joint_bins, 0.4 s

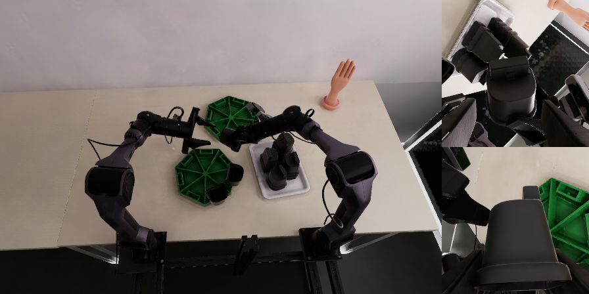R joints 21 107 -71 65 61 -35, 316 -9 214, -1 83 -56, 33 -53 -78, 59. L joints -9 97 -66 -69 66 -16, 333 82 228, 11 -89 -45, 62 -29 73, 62. Camera -178 41 1010, 50 0 -86, -1 -100 -1

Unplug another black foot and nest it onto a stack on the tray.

124 122 137 133 131 93 118 125 130 127 127 125 128 158
